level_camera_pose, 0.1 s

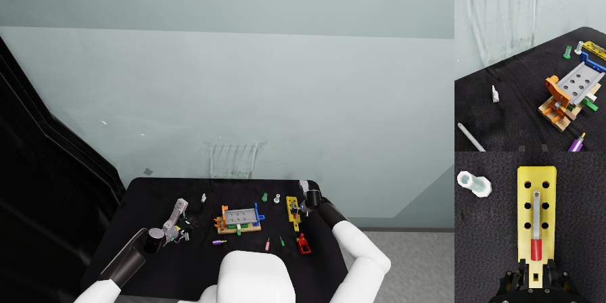R 422 1129 633, 0 96 29, 100 2 -6, 29. L -143 1019 519, 46 62 64, 81 0 -58, 23. Camera 1197, 2 71 70, 100 -3 0
R606782408500596529600502494029 L464755380546562564581500442023

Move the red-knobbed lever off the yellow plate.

R606784409500596529600502494030
